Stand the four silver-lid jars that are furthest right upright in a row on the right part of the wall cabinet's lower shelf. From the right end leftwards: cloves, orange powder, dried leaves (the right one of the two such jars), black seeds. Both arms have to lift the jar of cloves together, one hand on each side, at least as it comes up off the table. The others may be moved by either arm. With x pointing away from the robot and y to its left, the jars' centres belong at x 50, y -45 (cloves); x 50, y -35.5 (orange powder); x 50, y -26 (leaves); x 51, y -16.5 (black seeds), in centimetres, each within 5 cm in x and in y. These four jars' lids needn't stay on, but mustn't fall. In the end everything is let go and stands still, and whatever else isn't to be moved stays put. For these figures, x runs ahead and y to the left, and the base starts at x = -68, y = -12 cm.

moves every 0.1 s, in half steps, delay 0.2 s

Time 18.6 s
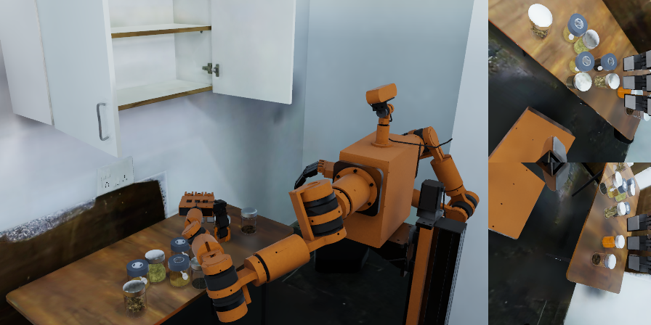C520 R590713707495598482544486411114e717707660 L471707618512597479428523566121e485658486 E500517

B518492490
B518492490
B518492490
B517492490
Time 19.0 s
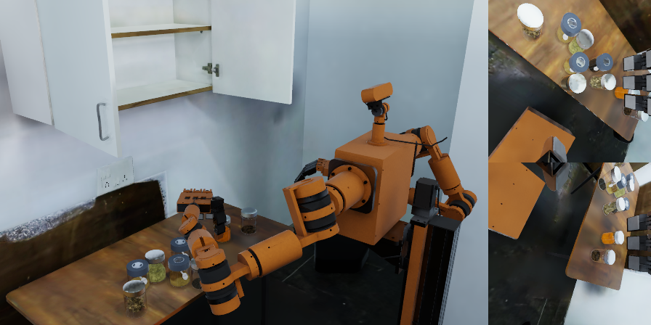C520 R589713712495598482543486411114e716707662 L469707624511597479429523567121e481658492 E500517

B517492490
B517493490
B518493489
B518493490
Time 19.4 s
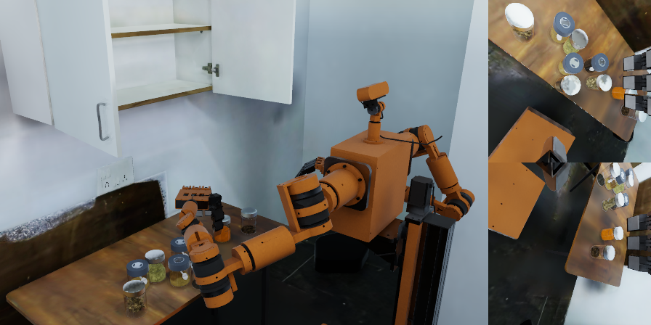C520 R589713716495598482541486410114e714707665 L467707631511597479430523568121e477658498 E500517

B518492490
B518492490
B518492490
B518492490
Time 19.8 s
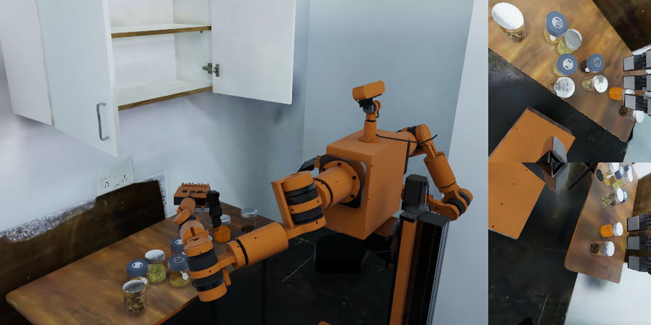C520 R588713721494598482539486409114e713707667 L465707638511597479431523569121e472658505 E500517

B518492489
B518492489
B518492490
B518492490
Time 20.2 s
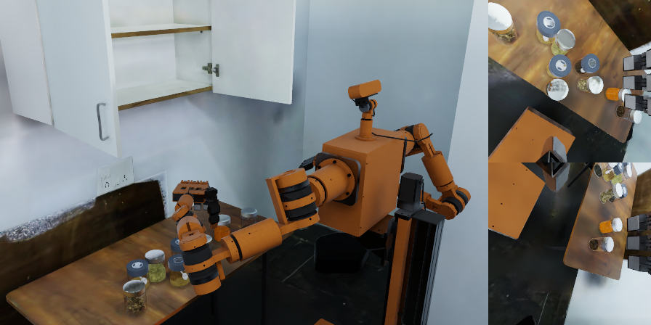C520 R588713727494598482538486408114e711707670 L463707646510597478433523570121e468658513 E500517

B518492490
B518492490
B518492490
B518492490
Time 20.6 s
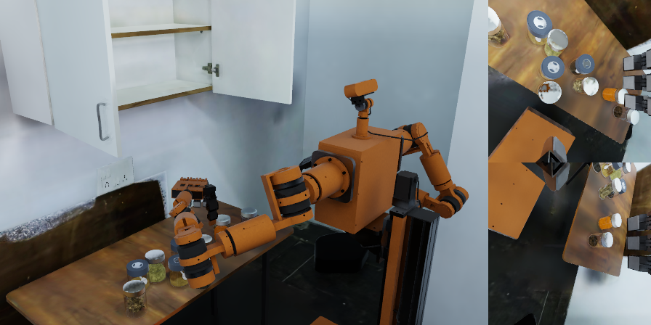C520 R588713731494598482536486408114e710707673 L462707652510597478434523571121e464658519 E500517

B518492490
B518493490
B518493490
B518493490
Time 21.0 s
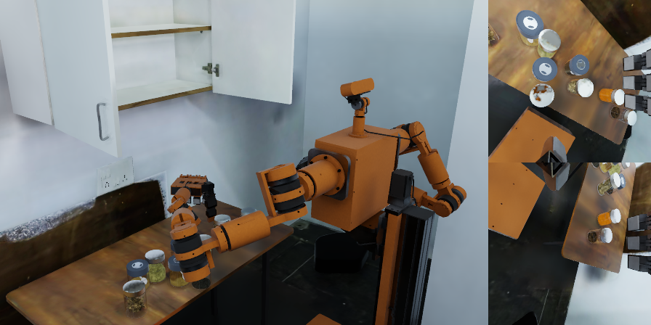C520 R587713736493598482535486407114e709707675 L460707659509597478435523573121e461658526 E500517

B518492490
B518492490
B518492490
B518492490
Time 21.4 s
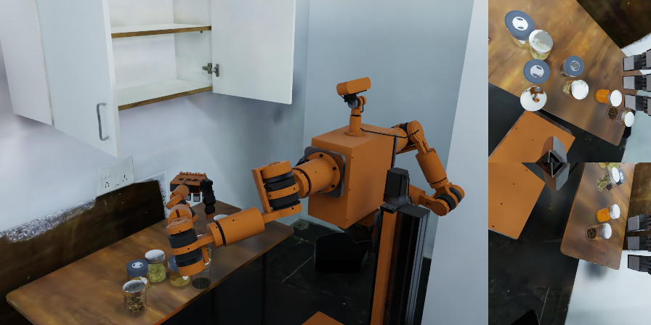C520 R587713740493598483533486407114e708707678 L459707666509597478436523574121e457658533 E500517

B518492490
B518492490
B518492490
B518492489
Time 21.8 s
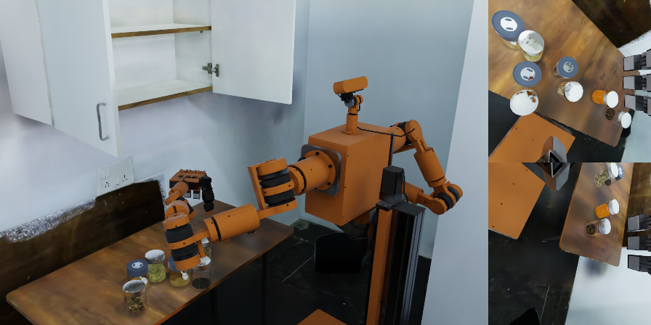C520 R587713745493598483531486406114e707707681 L457707673509597478438523575121e453658540 E500517

B518492490
B518492490
B518493490
B518493490
